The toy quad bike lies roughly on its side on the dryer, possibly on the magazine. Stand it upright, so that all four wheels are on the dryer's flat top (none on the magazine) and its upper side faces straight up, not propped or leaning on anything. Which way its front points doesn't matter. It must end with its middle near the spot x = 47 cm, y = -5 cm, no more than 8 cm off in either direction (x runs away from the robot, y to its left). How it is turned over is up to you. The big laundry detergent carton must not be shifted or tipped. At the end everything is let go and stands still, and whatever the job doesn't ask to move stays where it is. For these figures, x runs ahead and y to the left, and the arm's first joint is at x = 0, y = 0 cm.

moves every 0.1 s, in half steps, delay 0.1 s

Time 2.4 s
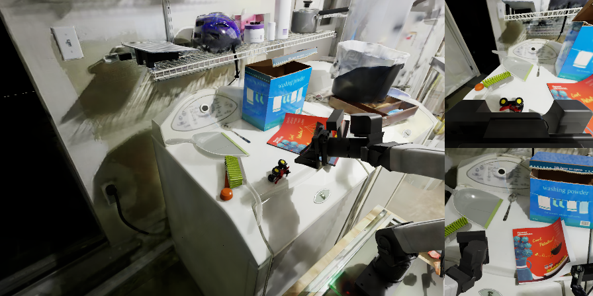C535 R560614398420530552555502583045

hold
R488504507
R477506516500498500500
R462508526
R454498538
R456492547510502502500
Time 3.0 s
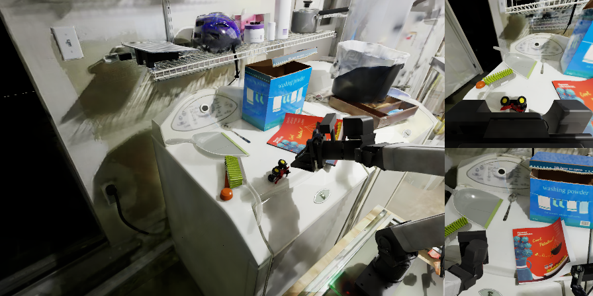C535 R557618398419534548553505585045

R463484552511506504500
R476470549514508507500
R479468544516508507500
R481472539515508508500
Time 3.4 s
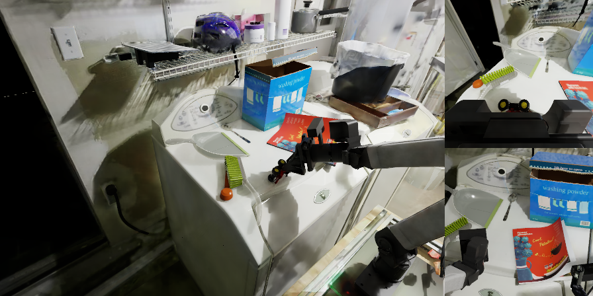C535 R552624401418536545550505586045

R481480537512508505500
R487486531509508505500
R490486526509510505500
R492490525507510505500
